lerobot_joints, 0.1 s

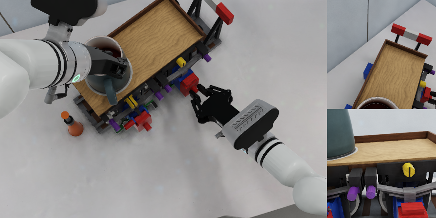R joints 8 100 -143 -76 -82 21 123, 435 -147 68, 84 34 -43, 38 -93 0, 16. L joints -87 -71 154 72 72 48 -188, 466 6 269, 30 -40 -87, -71 -70 8, 22. Camera 166 10 922, 28 -9 -96, -29 -96 0
{"right_j1.pos": 8.1, "right_j2.pos": 100.3, "right_j3.pos": -143.3, "right_j4.pos": -76.0, "right_j5.pos": -82.0, "right_j6.pos": 20.7, "right_j7.pos": 123.2, "right_grip.pos": 25, "left_j1.pos": -87.5, "left_j2.pos": -70.8, "left_j3.pos": 153.9, "left_j4.pos": 71.6, "left_j5.pos": 72.3, "left_j6.pos": 47.9, "left_j7.pos": -187.7, "left_grip.pos": 35}

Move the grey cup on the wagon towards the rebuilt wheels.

{"right_j1.pos": 8.3, "right_j2.pos": 100.0, "right_j3.pos": -143.2, "right_j4.pos": -75.8, "right_j5.pos": -82.5, "right_j6.pos": 20.5, "right_j7.pos": 124.1, "right_grip.pos": 24, "left_j1.pos": -87.6, "left_j2.pos": -70.8, "left_j3.pos": 153.9, "left_j4.pos": 71.4, "left_j5.pos": 72.2, "left_j6.pos": 48.1, "left_j7.pos": -187.6, "left_grip.pos": 36}
